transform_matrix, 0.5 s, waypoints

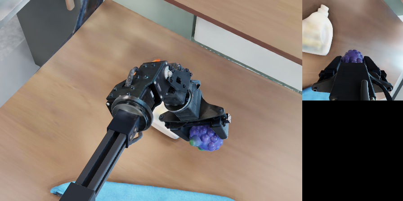R 378 27 70, 22 -42 -88, 39 -79 47, 49. Camera 77 -89 698, 41 29 -86, 58 -82 0
matrix: 0.896 0.387 0.220 0.378 0.445 -0.793 -0.416 0.027 0.013 0.470 -0.882 0.070; gripper: 0.049

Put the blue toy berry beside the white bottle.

matrix: 0.907 0.371 0.199 0.383 0.421 -0.801 -0.426 0.009 0.001 0.470 -0.882 0.048; gripper: 0.006
